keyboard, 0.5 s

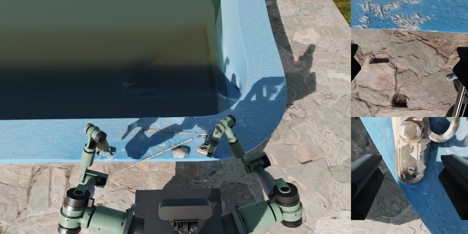R 250 1340 515, 0 100 0, 37 0 93, 49. L -424 1287 472, -1 100 -3, 100 2 1, 75. Camera 1388, 1 87 50, 100 -1 0

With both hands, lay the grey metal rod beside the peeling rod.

R> a7 r4 w8 q2
